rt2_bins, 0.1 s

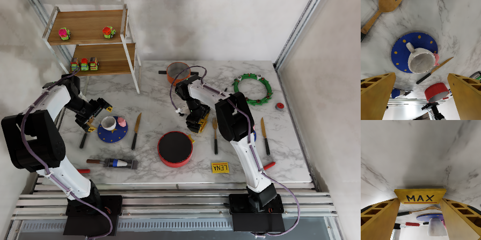R 351 -120 17, -16 -30 -94, 87 -49 0, 69. L 337 320 94, 13 -30 -94, 71 -63 30, 88. Camera -109 -6 850, 50 -1 -86, -1 -100 1

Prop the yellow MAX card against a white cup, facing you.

0 129 128 131 128 128 128 84 128 128 128 128 128 128 10
